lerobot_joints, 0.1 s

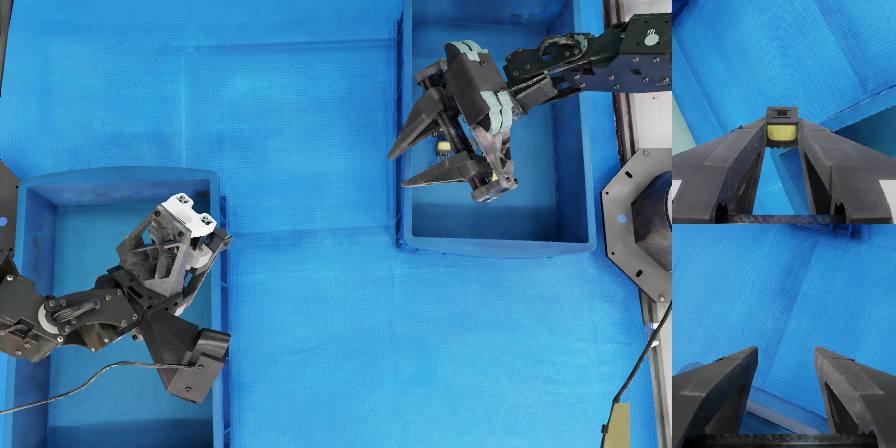R joints -26 -7 49 84 40 -114, 40 -93 152, -34 75 -56, 92 39 -4, 30. L joints -30 -5 37 52 55 -21, -49 112 157, 46 -51 -73, -61 43 -67, 14. Camera -163 9 802, 21 -4 -98, 0 -100 4
{"right_j1.pos": -26.4, "right_j2.pos": -7.2, "right_j3.pos": 49.1, "right_j4.pos": 84.1, "right_j5.pos": 40.4, "right_j6.pos": -113.6, "right_grip.pos": 50, "left_j1.pos": -30.1, "left_j2.pos": -4.7, "left_j3.pos": 36.7, "left_j4.pos": 51.6, "left_j5.pos": 54.9, "left_j6.pos": -21.2, "left_grip.pos": 23}

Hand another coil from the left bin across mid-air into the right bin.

{"right_j1.pos": -26.5, "right_j2.pos": -2.5, "right_j3.pos": 45.9, "right_j4.pos": 95.5, "right_j5.pos": 47.4, "right_j6.pos": -125.0, "right_grip.pos": 51, "left_j1.pos": -27.2, "left_j2.pos": -3.8, "left_j3.pos": 36.8, "left_j4.pos": 63.8, "left_j5.pos": 50.6, "left_j6.pos": -19.9, "left_grip.pos": 0}
